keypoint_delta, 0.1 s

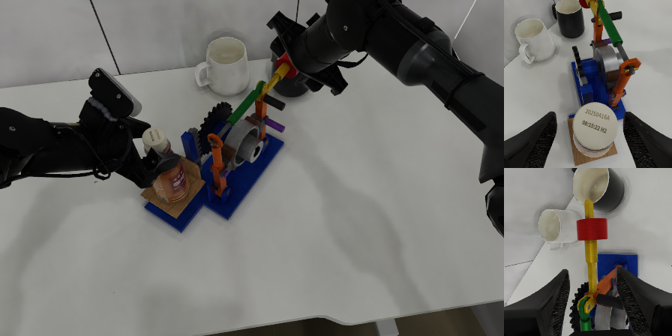R 62 476 467, -28 84 47, 72 51 -48, 47. L -140 491 326, 52 70 48, 67 1 -74, 67. Camera 687, 0 86 50, 100 0 0

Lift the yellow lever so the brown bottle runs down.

R500500500503502498497498502 L500499499496501500503502494
